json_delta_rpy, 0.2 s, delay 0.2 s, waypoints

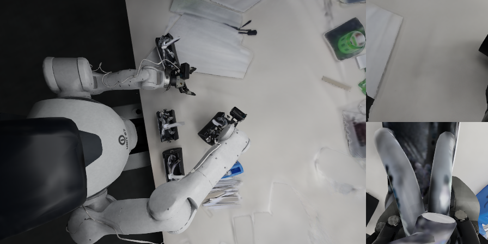R 552 -42 220, 12 11 -99, 70 -72 0, 28. L 453 231 221, 95 -17 -26, -16 -99 3, 120. Camera 341 14 1036, 1 3 -100, 99 -16 1

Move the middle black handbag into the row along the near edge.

{"right": {"position": {"x": 1.9, "y": 1.0, "z": 2.0}, "rotation": {"roll": 0.4, "pitch": -0.2, "yaw": -0.1}, "grip": 0.00}}
